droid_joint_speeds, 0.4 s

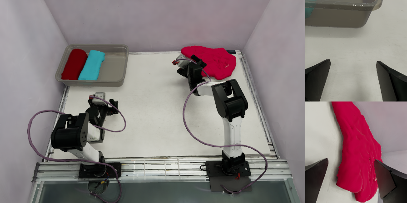R joints 18 124 73 36 19 -48, 574 -204 99, 96 -4 -26, 19 -60 78, 82. L joints 3 92 9 73 10 -3, 352 291 67, 98 -12 -18, -11 -99 9, 82. Camera -174 27 956, 51 2 -86, -1 -100 -3

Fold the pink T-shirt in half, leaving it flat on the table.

[0.00, 0.15, 0.23, -0.08, -0.03, -0.16, 0.00, 0.00, 0.00, 0.00, 0.00, 0.00, 0.00, 0.00]
